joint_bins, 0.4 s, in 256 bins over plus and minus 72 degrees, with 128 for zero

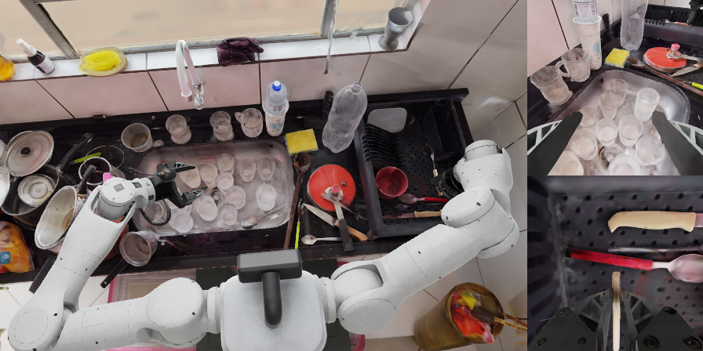R joints -127 39 64 -71 -75 -35 -40, 318 -599 50, 4 0 -100, 1 100 0, 8. L joints 26 6 -18 -119 -67 20 -40, 382 188 183, 39 -72 -57, -88 -47 0, 82. Camera -7 5 1182, 35 -1 -94, -8 -100 -1

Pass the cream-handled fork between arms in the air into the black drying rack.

124 126 131 128 130 129 133 60 128 128 128 128 128 128 128 254
